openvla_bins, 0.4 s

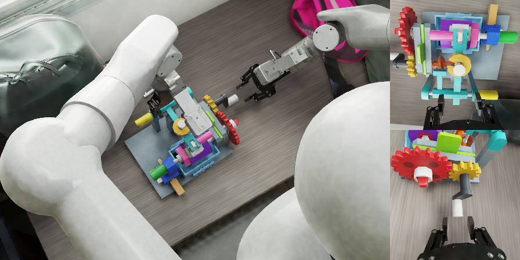R 132 -100 1244, -68 45 58, -54 -84 1, 32. L -60 -57 1123, 5 35 93, -78 60 -18, 50. Camera 1220, 0 -32 -95

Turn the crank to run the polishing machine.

129 128 129 128 128 127 116 128 127 135 136 125 146 181
